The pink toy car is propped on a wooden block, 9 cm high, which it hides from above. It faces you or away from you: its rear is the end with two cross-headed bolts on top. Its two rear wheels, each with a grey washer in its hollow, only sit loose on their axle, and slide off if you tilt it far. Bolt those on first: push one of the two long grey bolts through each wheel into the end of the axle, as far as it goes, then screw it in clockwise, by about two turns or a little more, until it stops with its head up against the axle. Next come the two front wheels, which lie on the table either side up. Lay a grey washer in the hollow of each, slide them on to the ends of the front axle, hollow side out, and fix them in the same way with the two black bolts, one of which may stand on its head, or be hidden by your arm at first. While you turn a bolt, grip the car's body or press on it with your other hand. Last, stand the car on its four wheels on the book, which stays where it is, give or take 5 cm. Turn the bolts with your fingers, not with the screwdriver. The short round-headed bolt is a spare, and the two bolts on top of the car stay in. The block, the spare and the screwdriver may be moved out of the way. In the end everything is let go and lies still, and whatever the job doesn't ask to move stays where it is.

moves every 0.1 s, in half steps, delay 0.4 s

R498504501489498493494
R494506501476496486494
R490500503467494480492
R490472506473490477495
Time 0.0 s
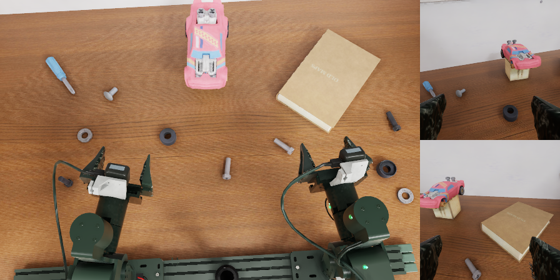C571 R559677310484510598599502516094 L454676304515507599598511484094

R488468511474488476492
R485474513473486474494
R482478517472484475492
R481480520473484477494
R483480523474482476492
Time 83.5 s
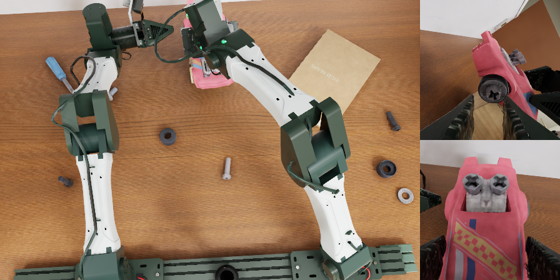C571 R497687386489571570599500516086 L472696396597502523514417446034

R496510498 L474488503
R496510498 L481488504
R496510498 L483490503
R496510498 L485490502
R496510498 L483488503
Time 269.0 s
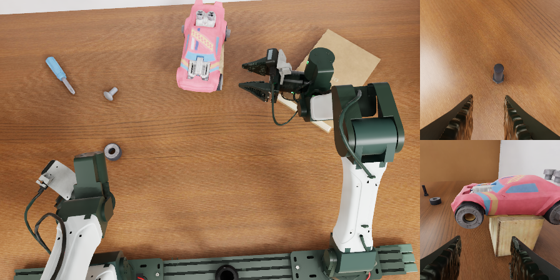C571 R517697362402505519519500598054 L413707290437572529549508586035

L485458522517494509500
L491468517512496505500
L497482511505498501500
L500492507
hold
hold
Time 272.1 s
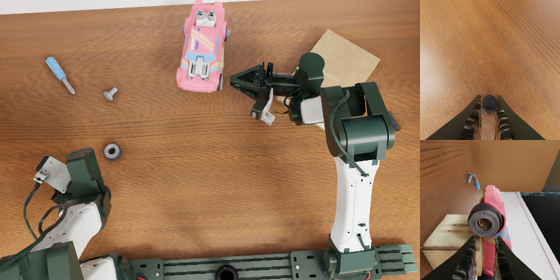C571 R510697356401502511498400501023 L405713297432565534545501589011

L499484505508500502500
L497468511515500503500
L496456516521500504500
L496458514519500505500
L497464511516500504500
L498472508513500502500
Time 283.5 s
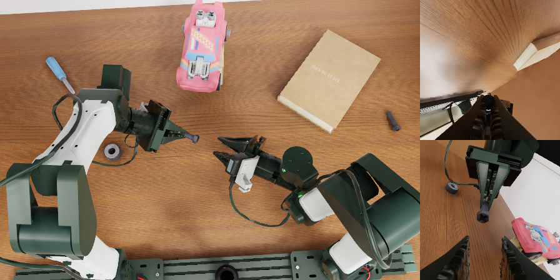C571 R501689312411510545529437572035 L484692321578563503536451579011

hold
hold
R487502510499498503500
R472504516501498506500
R461506525500498507500
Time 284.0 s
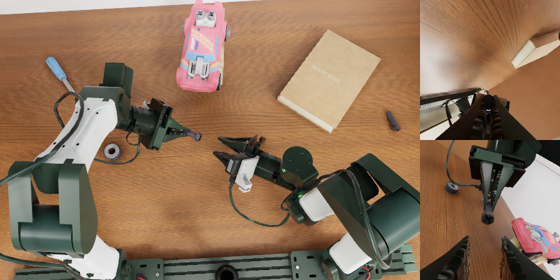C571 R501689312411510545529437572035 L485692321579562503535452580011

R456506532500500507500
R462500534500502507500
R467498531500504504500
R470498529
R472500528
R480504525
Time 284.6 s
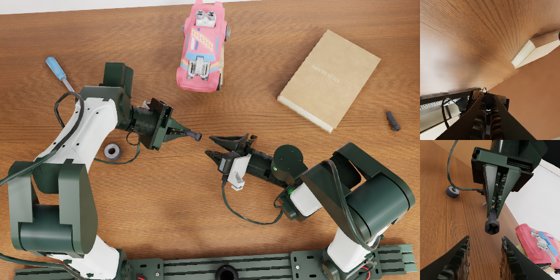C571 R495690313409508542528437572035 L485691321579562503535452580011

R489504520
R494504517
R493504516
R493504516
R493504516
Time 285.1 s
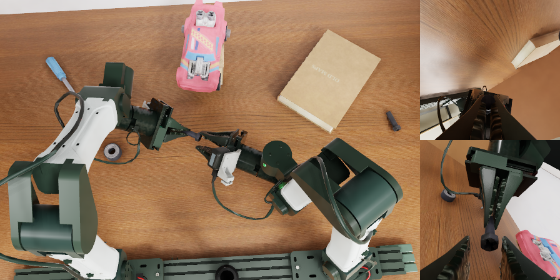C571 R491689316410506542529437572035 L485691321579562503535452580011

R497502511
R499502505
hold
hold
R501500502500500500474
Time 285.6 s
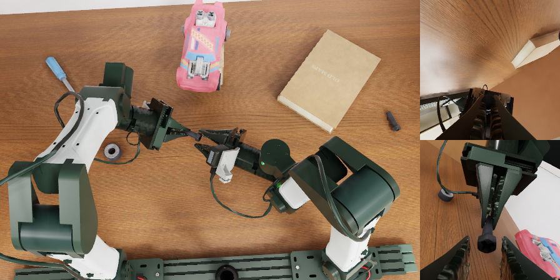C571 R490690317410506543530437572035 L485691321579562503535452580011

R500500500500500500474
R500500500500500500487
R500500500500500500493
R500500500500500500493
R500500500500500500493
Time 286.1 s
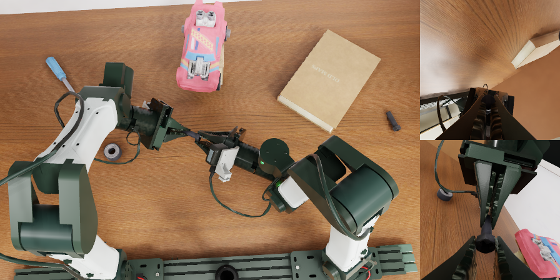C571 R490690318410506544530437572021 L485691321579562503535452580011

L500500500500500500523
L500500500500500500523
L500500500500500500513
hold
hold
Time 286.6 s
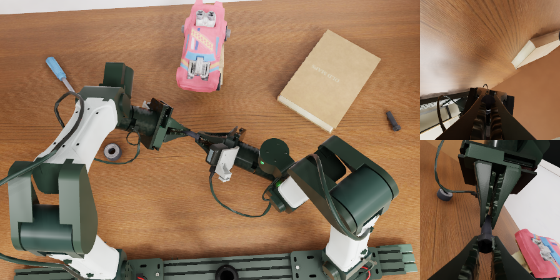C571 R490690318410506544530437572018 L485692321579562503535452580016

hold
L480484502501502502500
L461468504
L461456529520510511500
L468452553537518520500
R516510516496498498490 L486456559544524528500
R531518533492496493490 L493462560541524532500
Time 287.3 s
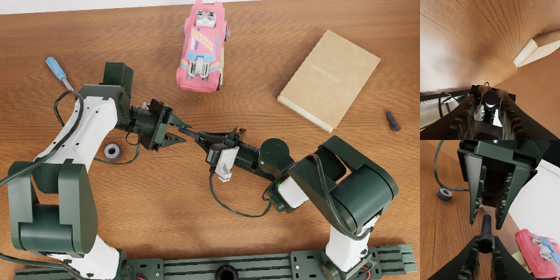C571 R490690318410506544530437572018 L484689319578562499536456582033

R550522543489492493490 L500474548536522530500
R561518541491488496490 L502482540530520529500
R561514534494484497490 L500486537527518526500
R539510515496482498490 L496492525518512520500
R540506509496480500490 L497494527520512519505
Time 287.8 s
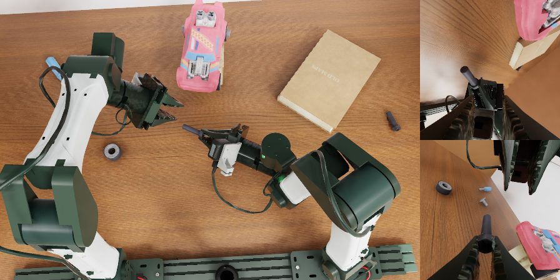C571 R494694323412512545530441575018 L481678331569572507551444565033

R551508512491480501490 L498494529521512520505
R569512523489482502490 L501490534524514521500
R549502513497482502490 L500492528520512519500
R541504515493480504490 L499494531523512519510
R544510523486478504490 L500494537527514523510
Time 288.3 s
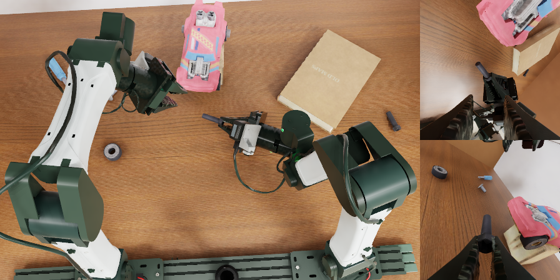C571 R505697331410517541527448581018 L482675336562578511562443554036

R547508529489480504490 L502494540527514523505
R550498534491480508490 L502492552532514528510
R549494537488478511490 L502494559536516530510
R550480543483478519490 L504494567541518534514
R548464546485480527490 L503494570543518538510
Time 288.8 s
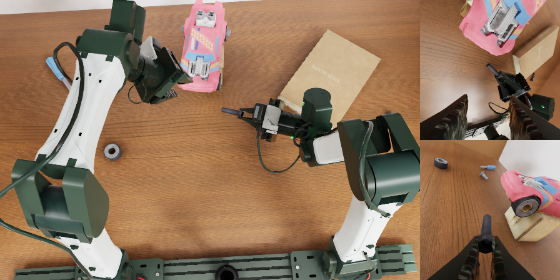C571 R517702338409524533523463590018 L484673341554583517572444541046

R521452544486482531490 L504494571544516540514
R495452540482482536490 L503496572544516540510
R470460524472482532490 L502498575544514540514
R460472511461482529490 L502502575542512541510
R465482495465484520490 L502510575543512542514
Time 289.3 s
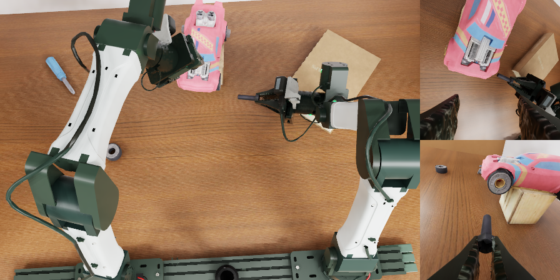C571 R527702350405522522519484597018 L488670352542585532585450520067

R479494487468488512490 L502514575543510542510
R495496487479492508490 L495514551529506534505
R499494491491494505490 L491528540521502532500
R498494492496494505490 L491532540521502529500
R498496492500494504490 L492534539520502527500
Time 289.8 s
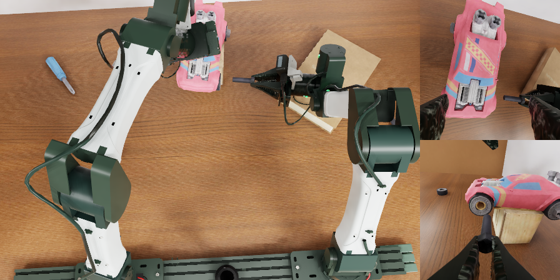C571 R523696357402509515515495599018 L492670367530579553594466498090

R499496494 L491542524512502525500
R500500496 L489544518510500525500
L490540515509500523500
L492536514509500520500
L494536513508498518500
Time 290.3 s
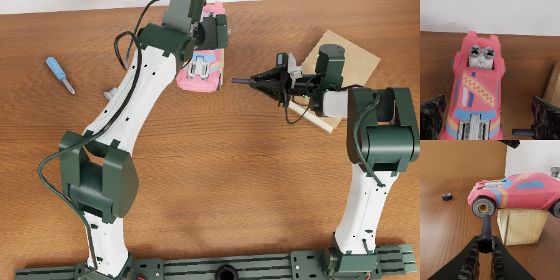C571 R523696356401508513513502599018 L494670376521571567598481490093

L493538511507498519500
L493538511507498519500
L491536508505498516500
L488534503501498513500
L488530500497498511500
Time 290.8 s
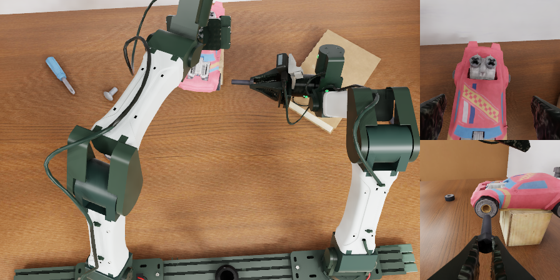C571 R523696356401507511511502599018 L495672380516566573599489488093

L488528500498498508500
L490526499498498508500
L490524499498500508500
L492520498497500506500
L495514499
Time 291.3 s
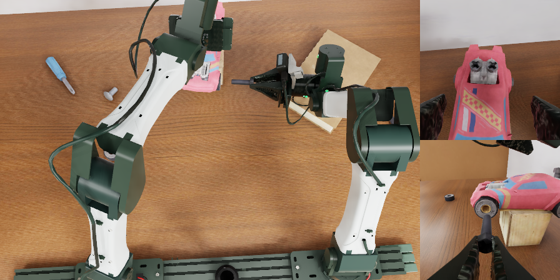C571 R523696356401507511511502599018 L495674382513565575599494488093

L496508500
L497504499
hold
hold
hold
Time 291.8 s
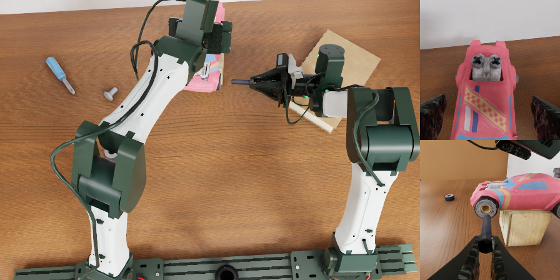C571 R523696356401507511511502599018 L494677382511566575599498488093

hold
L497512499
L494524497497502502500
L493538495493502504500
L496540498492502502500
L499540498492502502500
L501536497492502502500
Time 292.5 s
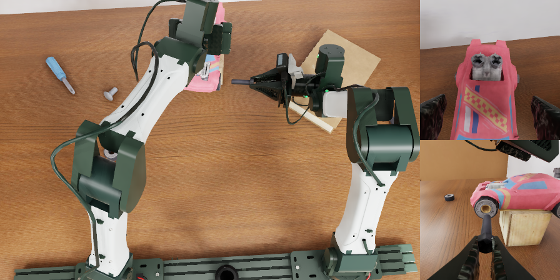C571 R523696356401507511511502599018 L494678382510566575599498488093

L502526499494502501500
L502518499
L502516499
L501516497496502500500
L501516495496502500496
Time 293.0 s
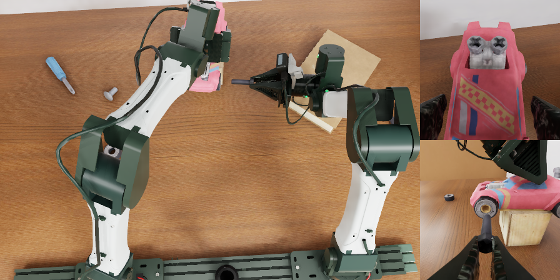C571 R523696356401507511512502599018 L494686381509569571599500487093

L501518495
L503516494
L502516492495502499500
R499500498529498497490 L500516493493502500494
R499500498559496494490 L500516493493502500494
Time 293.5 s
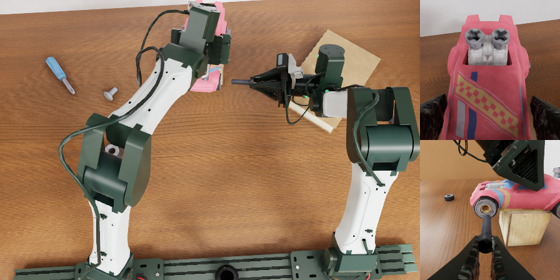C571 R523696356401507511512502599018 L494688381509570571599501487091

R501502497582494490490 L500516493495502499490
R501502497595494489490 L502516492495502499491
R495500503575496494490 L502516492495502499488
R489500509547498498490 L500516493495502499488
R487510505513500502490 L500516493495500499488
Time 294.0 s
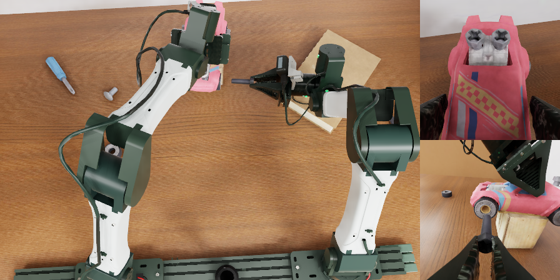C571 R523696356401507511510483598018 L494688381508570571599501487090

R482512501 L503516494
R478508499488500503490 L503516494
R477506500488500503490 L501516495
R481506499488500503490 L501516495
R487506498488500503490 L501514495
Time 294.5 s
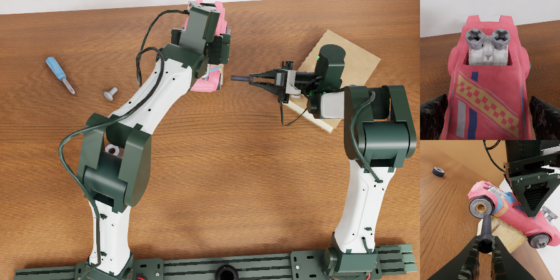C571 R522695358401504512508447584018 L494688381508570571599501487090

R493504500489500502490 L501514495
R495502499489500502490 L502512496
R495502499491500501490 L502512496
R495502499493500500490 L502512496
R495502499 L502512496
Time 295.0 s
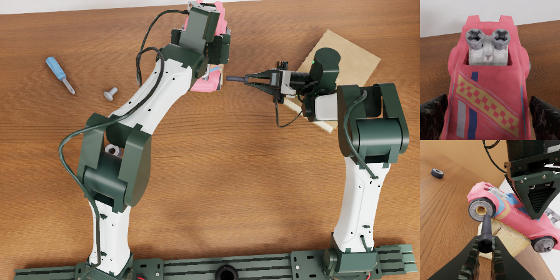C571 R519696358401503512509449585018 L494688381508570571599501487090

L502512496
L502512496
L502512496
L502512496
L502512496
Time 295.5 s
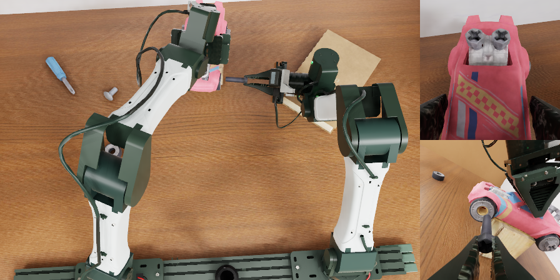C571 R519696358401503511509452587018 L494688381508570571599501487090

R500496500 L501512497
R500496500 L501512497
R499494498 L502512496
R497494499504498500490 L502512496
R496494498 L502512496
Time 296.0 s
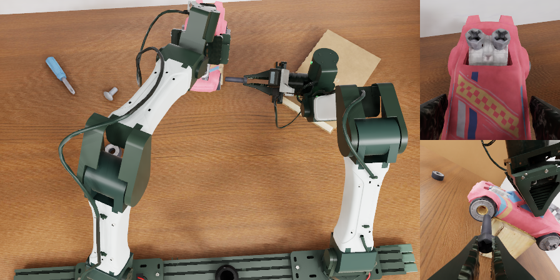C571 R519697358401504512509453588018 L494688381509570571599501487090

R495492496505498501490 L502512496
R498492497 L502512496
R499496498 L502512496
R501500497 L502512496
L501512497
L500512496
L502512496
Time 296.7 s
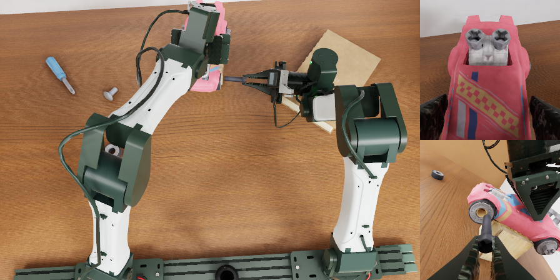C571 R518696358401503512508450586018 L494688381509570571599501487090

L502512496
R500502496 L502512496
R501502497 L502512496
R501502497 L502512496
R501502497 L502512496
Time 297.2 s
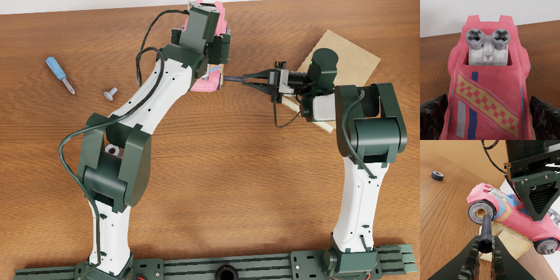C571 R518696358401503512509450586018 L494688381509570571599501487090

R501502497 L500512496
L501512497
R500504496 L502512496
R498504497497498499490 L502512496
R497506495 L502512496
R497504495497498499490 L502512496
R495502496 L502512496
R495502496 L502512496
R496500498 L502512496
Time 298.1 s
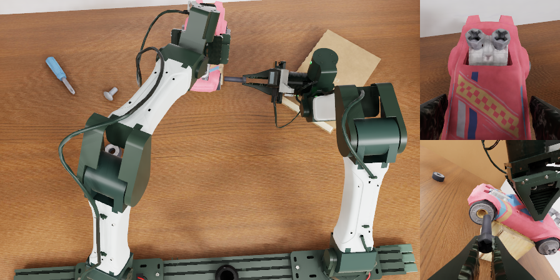C571 R518696357401503511508453588018 L494688381509570571599501487090

L501512497
L501512497
L502512496
L502512496
L502512496
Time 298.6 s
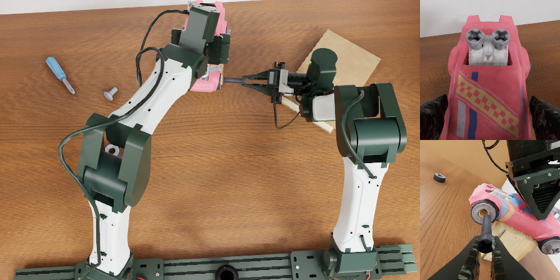C571 R518696357401503510508453588018 L494688381509570571599501487090

L502512496
L500512496
L500512496
L502512496
L502514496
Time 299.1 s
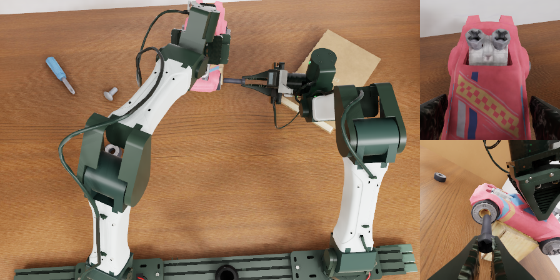C571 R517696357401503510507453588018 L494688381509570571599501487090

L502512496
L502512496
R496498498 L502512496
R494496497503498501490 L502512496
R490498494 L501512497
R490498494500496500490 L501512497
R490500494 L501512497
R493500495 L502512496
R494496497 L502512496
R494496497503498501490 L502512496
R490496499 L501512497
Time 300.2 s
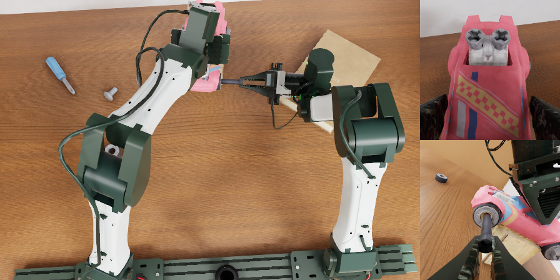C571 R516696356400503508506452588018 L494688381509570571599501487090

R487498498 L501512497
R484498500502500499490 L502512496
R478500499502500499490 L502512496
R481498499 L501512497
R487496498 L500512496
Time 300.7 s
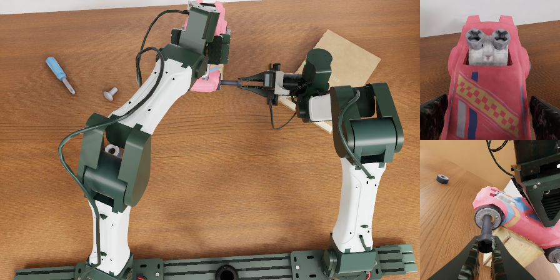C571 R515696356400503508505452587018 L494688381509570571599501487090

R492496498 L502512496
R492496498 L502512496
R492496498 L502512496
R494498497 L501512497
R496498498 L501512497
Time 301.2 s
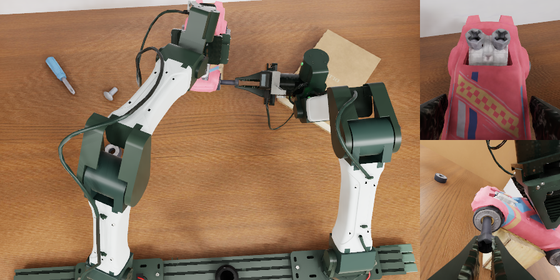C571 R513696356400504509506452587018 L494688381509570571599501487090

R496498498 L501512497
R498498497 L502512496
L502512496
L501512497
L500514496
L501514497
L501514495
R495498499500498500508 L501514495
R490500499 L501514495
R484500500 L500514496
R482500501 L500514496
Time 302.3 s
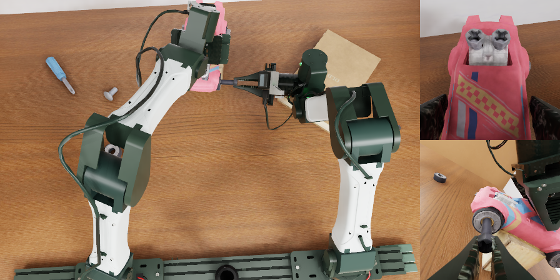C571 R512696356400504509506451587018 L494688381509570571599501487090

R482502501 L500514496
R482502501 L501514495
R482504501 L501514495
R480504502 L500514496
R479504503 L498514497
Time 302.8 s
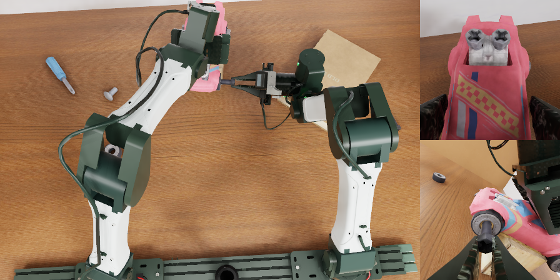C571 R511696356400504509506450586018 L494688381509570571599500487090

R477504504 L498514497
R477506504498500501500 L498514497
R480506505498502504500 L498514497
R480508505498506504500 L496514498
R482508506493506504500 L498514497
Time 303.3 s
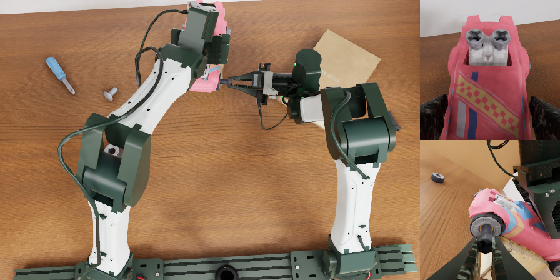C571 R509696356401504509506450586018 L493688381509570571599500487090

R487508505491506501500 L498514497
R490508506491506501500 L499514498
R491508505449506504500 L499514498
R491508505408506509500 L499514498
R491508505375506512500 L499514498
